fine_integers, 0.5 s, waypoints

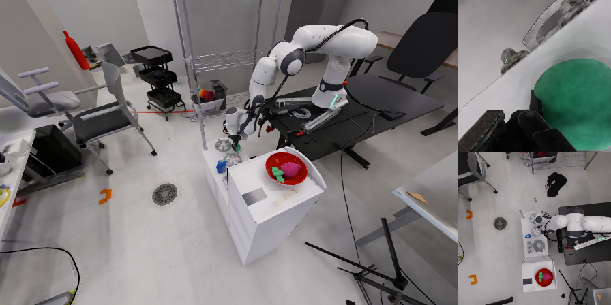R 521 -150 29, -14 0 -99, 57 82 -8, 54. Camera 911 675 951, -25 -63 -73, -93 37 0
52072,-14983,2881,-9087,-28698,693,5368

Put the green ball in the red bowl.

52055,-12956,14157,-8924,-28713,710,1364
